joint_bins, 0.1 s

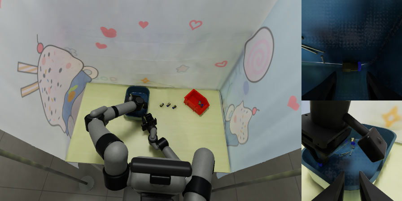R joints 21 18 -41 -116 -7 10 7, 412 104 76, 82 54 -18, 55 -84 0, 20. L joints -52 31 -73 -86 -28 60 -75, 457 213 41, -6 32 -94, -99 -15 1, 41. Camera -100 34 1182, 49 2 -87, 8 -100 2

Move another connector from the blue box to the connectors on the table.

128 128 128 128 128 128 128 58 128 128 128 128 127 128 128 119
